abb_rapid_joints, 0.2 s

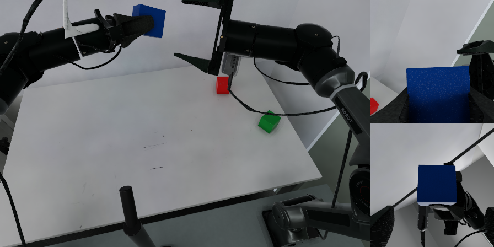R joints 2 74 -68 90 65 37, 289 -90 447, 42 91 3, -55 28 -79, 94. L joints -21 85 -84 -89 53 58, 321 -14 447, 32 -95 -4, -83 -30 47, 47. Camera -107 -14 700, 58 -11 -81, -19 -98 -1
T_ROB_R: MoveAbsJ [1.9,73.5,-68.2,90.4,64.6,37.0], vmax, fine, tool0;
T_ROB_R: g_MoveTo 93.8;
T_ROB_L: MoveAbsJ [-20.7,85.3,-84.3,-89.3,52.7,58.4], vmax, fine, tool0;
T_ROB_L: g_MoveTo 47.0;

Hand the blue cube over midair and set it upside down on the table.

T_ROB_R: MoveAbsJ [2.4,73.8,-68.3,90.4,63.9,36.7], vmax, fine, tool0;
T_ROB_L: g_MoveTo 1.8;
